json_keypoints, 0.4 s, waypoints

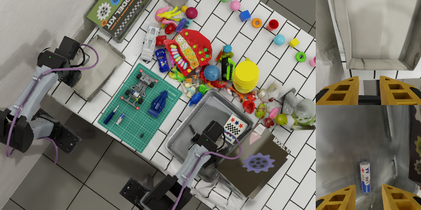R 270 -315 41, -11 -38 -92, -27 -88 40, 27. L 216 283 113, 0 1 -100, 2 -100 -1, 20. Camera 213 -105 1422, 8 5 -100, 60 -80 1
{"right": {"points": [283.1, -269.3, 151.4, 276.0, -294.6, 32.0, 263.5, -335.6, 50.6]}, "left": {"points": [216.0, 281.8, 233.4, 216.1, 262.5, 113.3, 215.2, 302.8, 113.6]}}

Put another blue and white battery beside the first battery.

{"right": {"points": [280.4, -271.0, 129.0, 273.1, -296.6, 9.5, 260.4, -338.3, 28.8]}, "left": {"points": [216.0, 281.8, 233.4, 216.0, 262.8, 113.2, 215.1, 302.7, 113.5]}}
